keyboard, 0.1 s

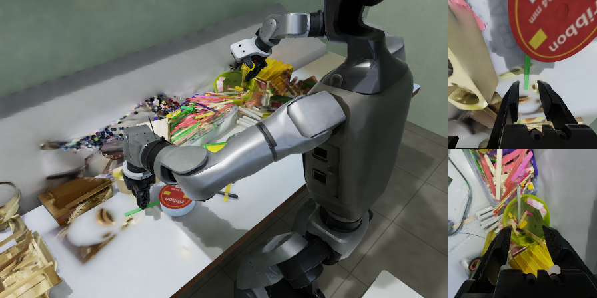R 56 464 856, -47 86 19, -46 -43 78, 49. L -183 579 470, -12 99 -6, 47 0 -88, 28. Camera 608, 0 67 75, 100 0 0

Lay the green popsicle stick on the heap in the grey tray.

L> f2
